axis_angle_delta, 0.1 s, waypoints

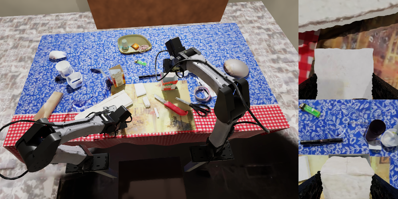R 424 -146 177, 53 7 -85, 1 -100 -8, 59. L 189 169 16, 39 5 -92, 24 -97 5, 66. Camera -150 2 871, 49 -2 -87, -8 -100 -2

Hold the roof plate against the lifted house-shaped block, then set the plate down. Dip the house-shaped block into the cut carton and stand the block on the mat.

right position: 0.2 0.1 0.2; rotation: 0.42 -0.77 0.47 0.6; gripper: 5.5
left position: -0.5 1.2 -0.2; rotation: 0.91 0.36 0.20 1.8; gripper: 6.2
